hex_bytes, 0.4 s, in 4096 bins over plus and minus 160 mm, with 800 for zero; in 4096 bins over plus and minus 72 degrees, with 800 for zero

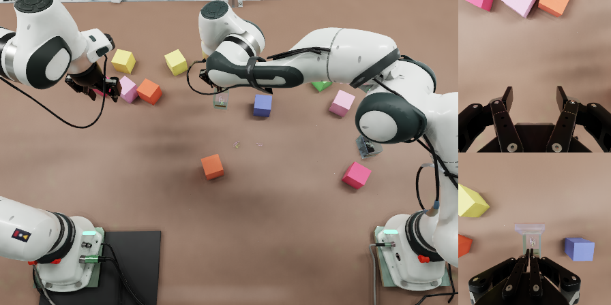R -44 938 594, 0 100 0, 99 0 -12, 6. L -376 795 473, 0 100 0, 99 0 -11, 63. Camera 1036, -1 94 35, 100 1 0

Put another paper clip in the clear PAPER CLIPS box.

80280480A800800800FFE8008008008008008004C2
